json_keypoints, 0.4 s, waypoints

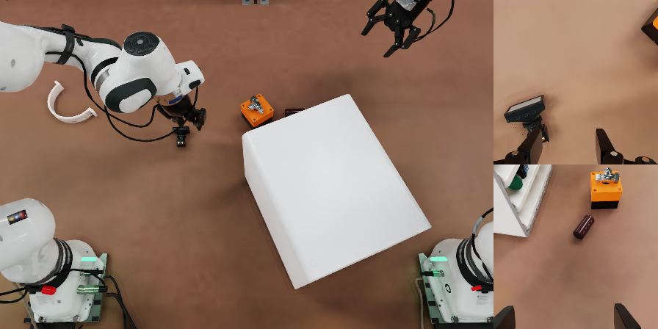R 576 -323 207, -32 48 -82, 84 55 0, 89. L 391 201 102, 1 -13 -99, -27 -96 12, 52. Camera -112 18 1019, 38 2 -93, 0 -100 -2
{"right": {"points": [613.8, -380.1, 305.3, 530.4, -352.5, 207.0, 621.5, -292.6, 207.0]}, "left": {"points": [389.5, 216.7, 221.4, 381.3, 166.2, 106.9, 400.8, 235.4, 97.9]}}

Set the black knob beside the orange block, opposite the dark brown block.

{"right": {"points": [613.7, -379.9, 305.3, 530.3, -352.4, 207.0, 621.6, -292.3, 207.0]}, "left": {"points": [386.6, 239.1, 226.9, 387.4, 198.0, 107.7, 389.7, 275.0, 106.1]}}
